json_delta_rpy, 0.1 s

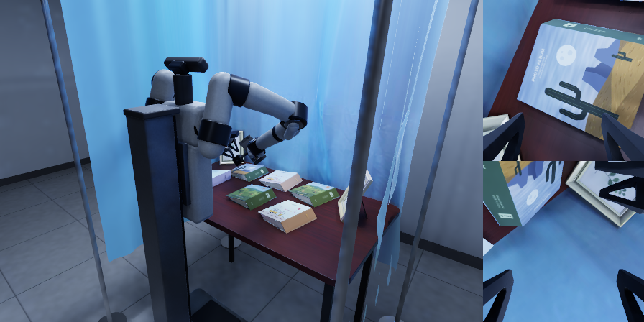R 467 87 169, 70 57 -44, -12 69 71, 89. L 518 247 112, 43 -51 -74, -89 -35 -28, 65. Camera -636 -760 626, 72 60 -34, 64 -77 0

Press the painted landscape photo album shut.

{"right": {"position": {"x": -0.1, "y": -0.5, "z": 0.2}, "grip": 1.00}, "left": {"position": {"x": -0.3, "y": 0.3, "z": 2.3}, "rotation": {"roll": 0.1, "pitch": 0.0, "yaw": 0.1}, "grip": 0.78}}
